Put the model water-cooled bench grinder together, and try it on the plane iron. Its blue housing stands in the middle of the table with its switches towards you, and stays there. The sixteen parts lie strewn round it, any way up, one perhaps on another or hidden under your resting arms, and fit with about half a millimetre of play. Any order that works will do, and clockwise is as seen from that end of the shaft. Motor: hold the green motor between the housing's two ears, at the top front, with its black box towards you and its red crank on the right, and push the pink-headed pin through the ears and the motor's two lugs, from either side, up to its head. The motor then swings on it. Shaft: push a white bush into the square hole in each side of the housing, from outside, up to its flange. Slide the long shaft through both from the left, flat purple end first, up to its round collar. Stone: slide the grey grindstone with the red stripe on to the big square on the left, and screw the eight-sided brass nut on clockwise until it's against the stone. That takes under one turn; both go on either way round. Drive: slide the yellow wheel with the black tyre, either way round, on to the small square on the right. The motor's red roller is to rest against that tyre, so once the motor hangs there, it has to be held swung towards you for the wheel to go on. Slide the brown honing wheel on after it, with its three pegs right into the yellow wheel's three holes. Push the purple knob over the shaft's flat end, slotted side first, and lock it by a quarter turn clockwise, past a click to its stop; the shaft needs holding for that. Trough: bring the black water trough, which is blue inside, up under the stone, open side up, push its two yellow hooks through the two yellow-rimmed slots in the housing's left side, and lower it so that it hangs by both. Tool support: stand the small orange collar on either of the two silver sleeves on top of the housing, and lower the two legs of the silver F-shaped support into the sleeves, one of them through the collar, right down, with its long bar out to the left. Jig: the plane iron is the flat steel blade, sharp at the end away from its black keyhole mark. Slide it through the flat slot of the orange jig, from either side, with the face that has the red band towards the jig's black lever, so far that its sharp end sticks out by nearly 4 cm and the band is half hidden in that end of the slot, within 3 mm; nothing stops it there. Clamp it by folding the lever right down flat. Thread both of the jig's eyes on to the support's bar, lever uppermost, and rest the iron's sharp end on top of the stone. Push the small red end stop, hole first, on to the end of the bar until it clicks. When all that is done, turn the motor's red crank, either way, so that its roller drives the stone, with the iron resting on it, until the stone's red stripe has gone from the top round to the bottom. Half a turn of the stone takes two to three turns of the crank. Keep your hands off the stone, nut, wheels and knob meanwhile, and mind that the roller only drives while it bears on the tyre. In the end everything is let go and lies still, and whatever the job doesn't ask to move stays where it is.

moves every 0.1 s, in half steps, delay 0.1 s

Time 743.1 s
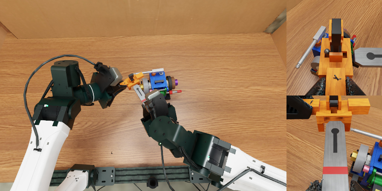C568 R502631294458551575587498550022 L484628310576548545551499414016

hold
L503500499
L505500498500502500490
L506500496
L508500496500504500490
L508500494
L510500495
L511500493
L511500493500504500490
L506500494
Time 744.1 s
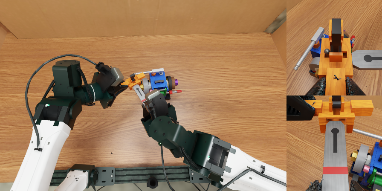C568 R502631294458551575587498550022 L485628310576547544550500413016

L504500495
L504500495
L504500495
L504500495
L504500495
L503500497
L503500497
L501500496
L501500496
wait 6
L503500497
R501500503 L504500495
R503500503 L504500495
R505498504 L506500496500504500490
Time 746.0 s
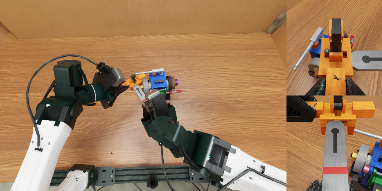C568 R502630294458551575587498550022 L485629310576548543549500413016

R505498504 L506500494
R505500504500502500490 L503500497
R502500501 L503500499
hold
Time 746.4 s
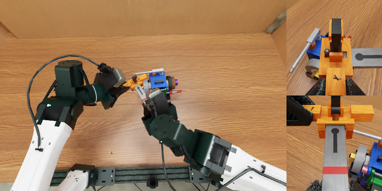C568 R503630295458551575587498549022 L486628309578547542548499412016

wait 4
R498500499502500501509
R494500500
R493502502
R494502504502504501500
R494504511
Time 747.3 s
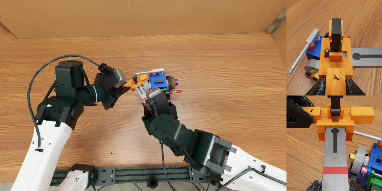C568 R503630295458550576587499549022 L487628309578547542547500412016

R494504517
R492504518
R490502518
R490502518
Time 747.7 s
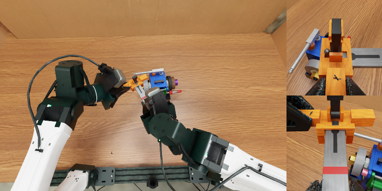C568 R502630296459550576588499548022 L487628309578547542547500412016

R490502518
R490502518
R490502518
R490504518
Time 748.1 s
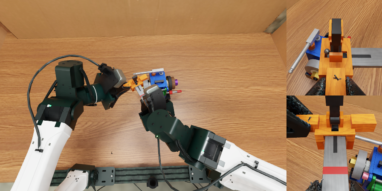C568 R501630298459550577588499548022 L487628309578547542547500412016

R489504520
R493504514
R494504511
R496502507
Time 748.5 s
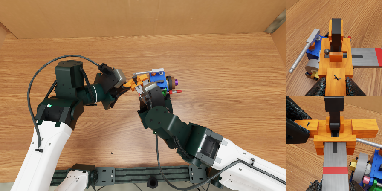C568 R500630300459549577588499548022 L487628309577548542548500412016

R496502507
R497502508
R497502508
R498502506
R499502504
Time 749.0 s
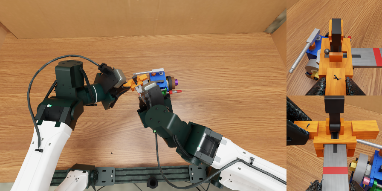C568 R500630300459550576588499548022 L487628309577548542548500412016

hold
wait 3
R499502504
R496502507
R494502511
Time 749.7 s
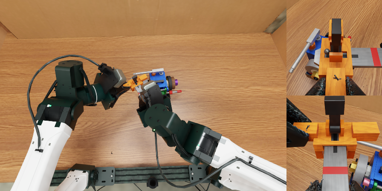C568 R499630301459550577588499548022 L486628309577548542548500412016

R494502511
R494502511
R494502511
R494502511
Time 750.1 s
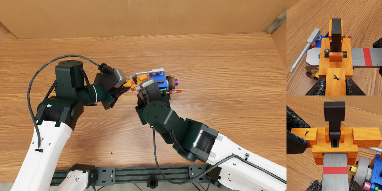C568 R498631303459549577588499548022 L486628309577548542548500412016

R494502511
R495502509
R497502508
R497502508
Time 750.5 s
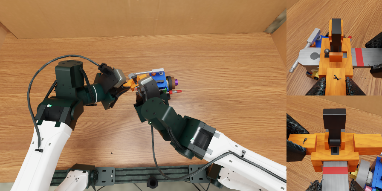C568 R497631305459549577588499548022 L486628309577548542548500412016

R497502508
R497502508
R497502508
R499502504
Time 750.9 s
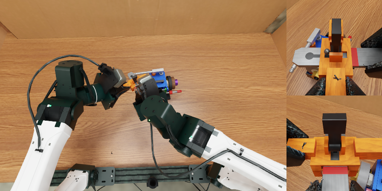C568 R497631306459550577588499548022 L486628309577548542548500412016

hold
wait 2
R499502502
hold
hold
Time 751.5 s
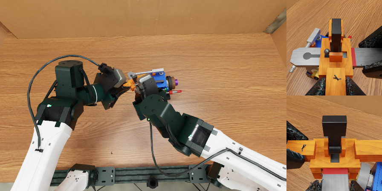C568 R496631307459550577588499548022 L486628309577548542548500412016

hold
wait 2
R499502502500500500514
R499500502500500500513
R500502500500500500507
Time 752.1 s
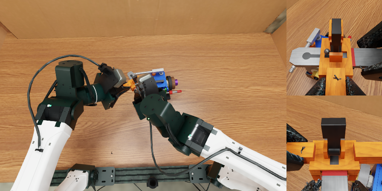C568 R497630307459549577588499548031 L486628309577548542548500412016

R499504497
R499504497
R499504497
R499498491
R499490485501498498500
R506470477
R512450470
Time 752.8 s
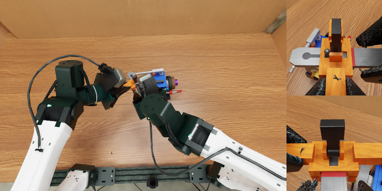C568 R497630307459550576588498548035 L487628309577548542548500412016

R510450476
R509458486504500508500
R507478492
R507490492
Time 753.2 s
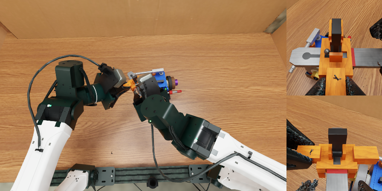C568 R497626304459550576587498549035 L487628309577548542548500412016

R507490492
R505488491
R504488493
R502490494
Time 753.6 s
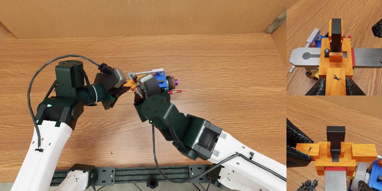C568 R498625304459550576587498549035 L487628309577548542548500412016

R501494496
hold
hold
hold
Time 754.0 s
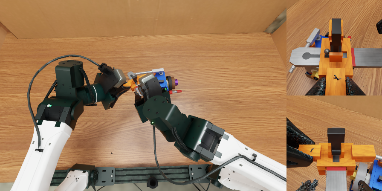C568 R498624303458549576587499549035 L487628309577548542548500412016

R501496503499500497494
R504492506495500496494
R506484508487494495490
R504480508479488493493
R505476504468482493490
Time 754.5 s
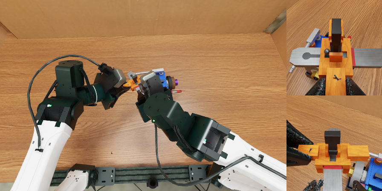C568 R500621303460553574587498549025 L487628309577548542548500412016

R503476497460476493493
R503474486457474496490
R501472479455472501493
R486482487454472505494
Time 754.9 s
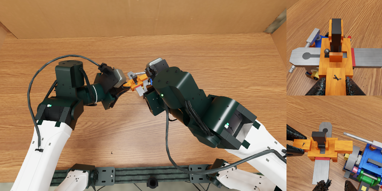C568 R506614302460569560585503553011 L487628309577548542548500412016

R472492497452472509500
R453514513456476510493
R446530522463478510495
R448534522470482509500
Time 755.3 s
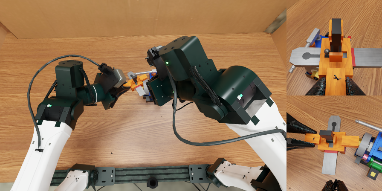C568 R504610303455579541581517557000 L487628309577548542548500412016

R464530513477486505500
R471526511484488505500
R477524511488490504500
R478528514488492504500
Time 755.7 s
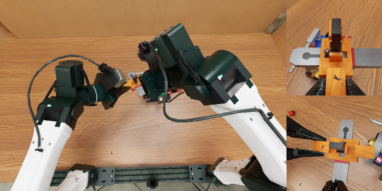C568 R500613306451581532578523558000 L487628309577548542548500412016

R480532514489492502500
R480530516489494502500
R482524517490494503500
R481524512492494504500
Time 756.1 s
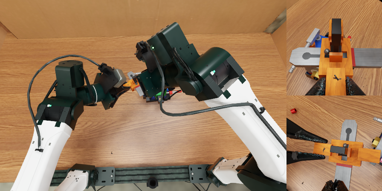C568 R498615307451582528577526558000 L487628309577548542548500412016

R480524510495494502500
R483524507495494502500
R486526504494494500500
R488528504492494499500
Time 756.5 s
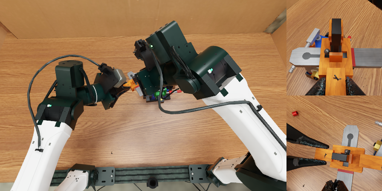C568 R497615308449581529576527559000 L487628309577548542548500412016

R488528504492494499500
R488528504492494499500
R489528502492494499500
R490524503494494500500
R496518501
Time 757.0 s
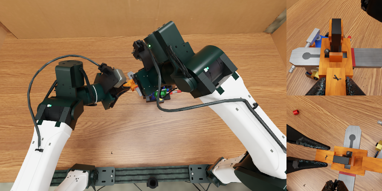C568 R495616308449582527576528559000 L487628309577548542548500412016

R500512500
R501508503
R501504503
R501504503
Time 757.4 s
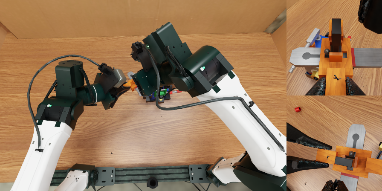C568 R495618308448582525574529560000 L487628309577548542548500412016

hold
hold
hold
hold
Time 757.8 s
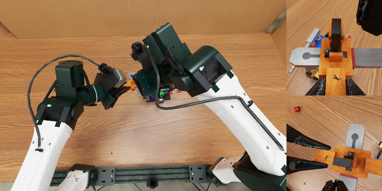C568 R495618308448582525574529560000 L487628309577548542548500412016

R502502507
R503504516500504500500
R500508517
R498510518
R495506515
R493500514
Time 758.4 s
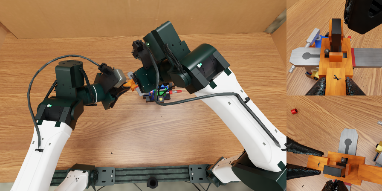C568 R495619310449582525575529559000 L487628309577548542548500412016

R488494515
R488486517
R488482517
R490484516
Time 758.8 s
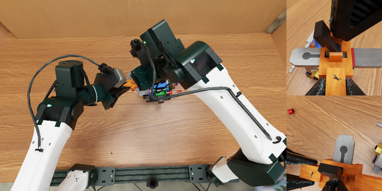C568 R494622313450583524576529558000 L487628309577548542548500412016

R490488516
R490490518
R488492517
R488494517
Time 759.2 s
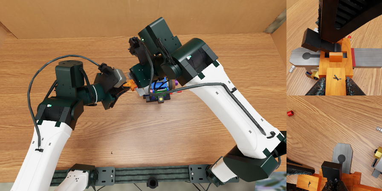C568 R493623315450583524576529558000 L486629309577548542548500412016

R490498518
R489500520 L503496499
R493502514 L503496499
R494506511 L503496499
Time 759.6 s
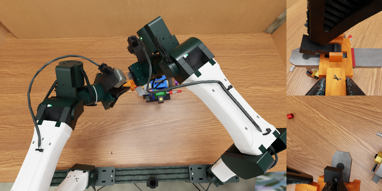C568 R492624317449583525576529558000 L486629309577548542548500412016

R496508507 L503496499
R498514506
R499518502
R499520502
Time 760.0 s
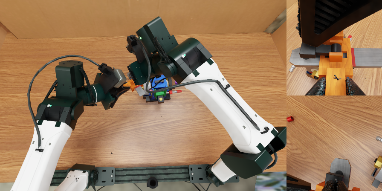C568 R491624319448582526575529559000 L486629309577548542548500412016

R502518501
R505516498 L503494499
R508500496 L505492498
R508486494 L505490498503504497490
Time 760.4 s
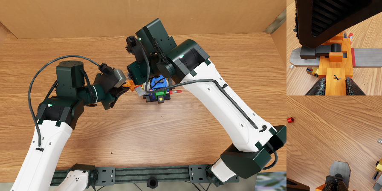C568 R490626320447581526575530559000 L486630309576549542549499413016

R508472496 L505490498503504497490
R503462499 L502492501
R511448498 L497498503
R524434491 L494500504
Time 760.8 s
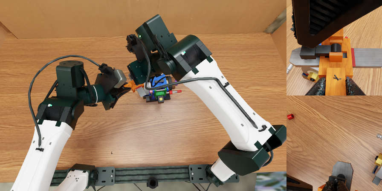C568 R491623318449583523576530558000 L487629308579547540546498411016

R521444495506500500500 L494500504
R508462501508500503500 L494500504
R500484500 L494500504
R501490498 L494500504
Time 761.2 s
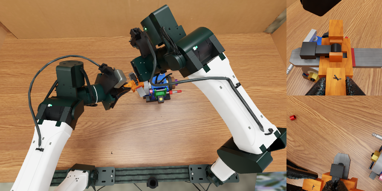C568 R494617317449582525576529558000 L487629308579547540546498411016

R501490498 L496500505
R501490498 L497500503
R500490500
R500490500
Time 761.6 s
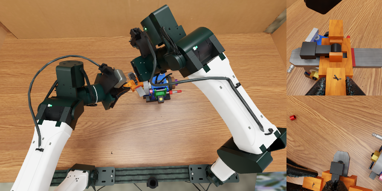C568 R494617317449582525576529558000 L487629309578548541547499412016

R500494500
hold
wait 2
L496496507502502501490
L490494516503504503490
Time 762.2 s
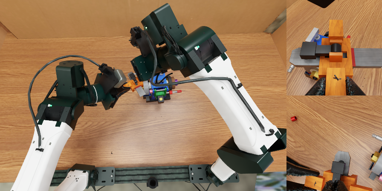C568 R494616317449582525576529559000 L487629309577548541547500412016

L485498533508512507490
L477514547509518510490
L472538558511526510490
L471548560515530512490
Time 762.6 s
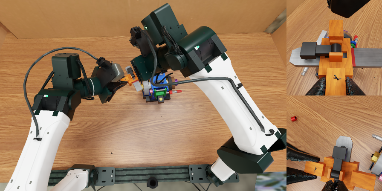C568 R494616317449582525575529559000 L484627315577549541544506410016

L477544547516528508490
L477548541520528505490
L475554536518528502490
L470566538517528500490
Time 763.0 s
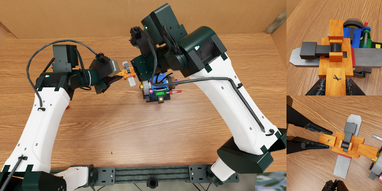C568 R494616317449582525575529559000 L479634323578551537534515407016

L469574536518526498490
L471570530518524496490
L474562527518522496490
L485542520515518494490
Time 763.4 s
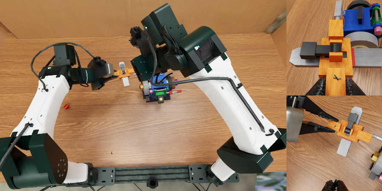C568 R494616317449582525576529559000 L473646330580550532522525406016

L492536516513516492490
L497532514511514491490
L497534514510512491490
L499534510505510491490
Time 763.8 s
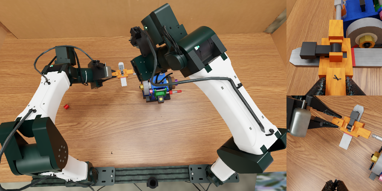C568 R494616317449582525576529559000 L471651333582548530516532407016

L504526506501508490490
L512520502499506491490
L516516501497504490490
L520520496493504489490
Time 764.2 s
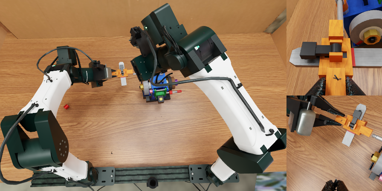C568 R494616317449582525576529559000 L471654335583547530512538408016

L522522493489504490490
L525524488485504488490
L522526484484504490490
L516528484484502490490
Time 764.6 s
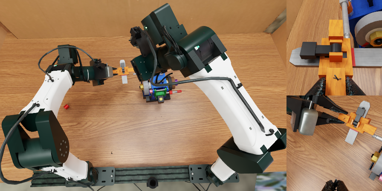C568 R494616317449582525576529559000 L472653337583545532512542410016

L512528483484502490490
L512528483482502490490
L513530481482502490490
L513530481482502490490
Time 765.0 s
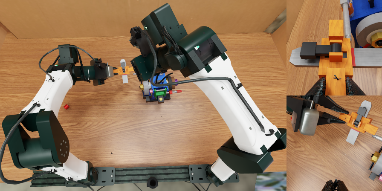C568 R494616317449582525576529559000 L473653337583545532512542410016

L510526484486502493490
L506518489489502494490
L504506495495502496490
L501502496
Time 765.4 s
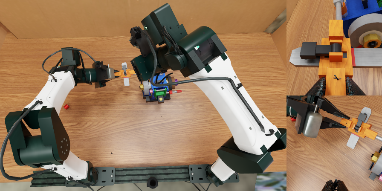C568 R494616317449582525576529559000 L474656336585544529512536408016

L501502496
hold
hold
hold
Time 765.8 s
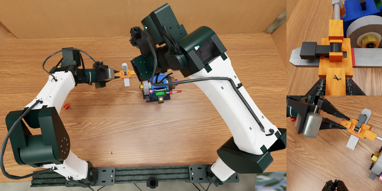C568 R494616317449582525576529559000 L474656335586544528512535407016

L501502498
L503504497
L509504499
L513502500
